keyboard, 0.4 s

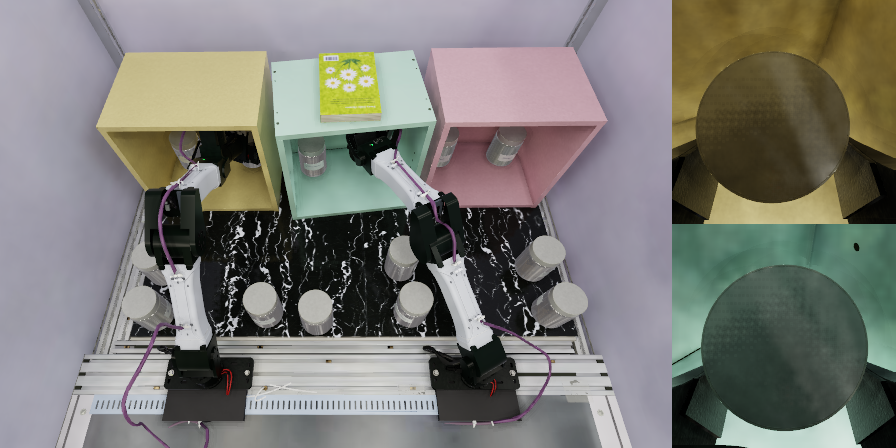R 107 869 756, 33 51 80, 92 3 -39, 81. L -261 878 763, 31 42 85, 94 2 -35, 80. Camera 974, -1 87 49, 100 1 0

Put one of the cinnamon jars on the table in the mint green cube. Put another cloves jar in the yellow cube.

R> d1 f6 w4 x31 L> d1 f6 w5 x31
